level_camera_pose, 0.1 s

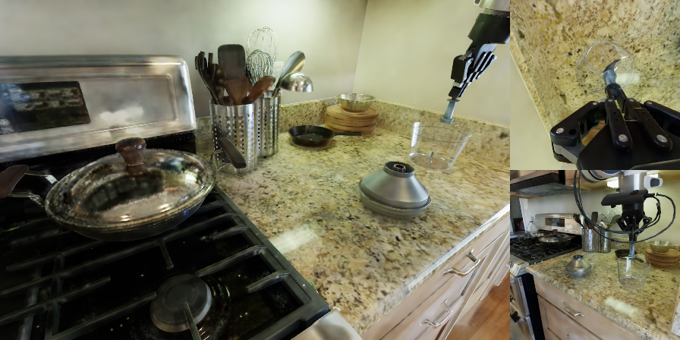R 496 116 633, -7 98 18, -89 2 -46, 12. Camera 317, 0 46 89, 100 1 0
R624529408493598518411502454012

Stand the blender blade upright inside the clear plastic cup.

R625530411491598516412500452000
